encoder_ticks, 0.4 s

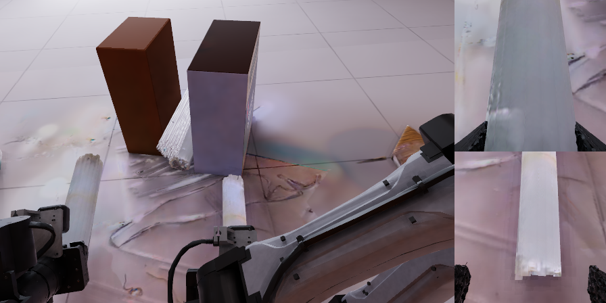R joints 83 74 39 -60 44 101, 137 -71 83, 68 -16 -71, -27 -96 -4, 87. L joints -7 47 17 -11 0 0, 264 184 82, 75 -11 -65, -14 -99 1, 48. Camera -99 -4 585, 71 -20 -67, -29 -96 -2
2991,2894,2490,1370,2551,3201,87,1969,2580,2243,1922,2052,2051,48

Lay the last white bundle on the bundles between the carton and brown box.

2991,2894,2490,1331,2546,3204,88,1972,2578,2244,1917,2056,2053,4
